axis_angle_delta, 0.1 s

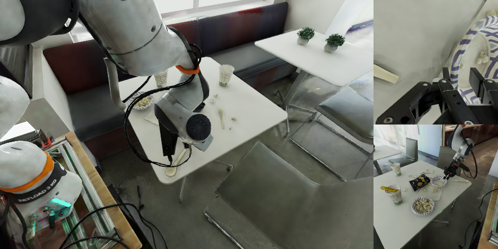R 486 -66 41, 29 52 -80, 41 69 59, 32. Camera 176 -430 646, 44 49 -75, 75 -67 1

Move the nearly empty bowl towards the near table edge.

position: 0.2 0.1 -1.1; rotation: -0.99 0.16 -0.06 1.9; gripper: 3.2
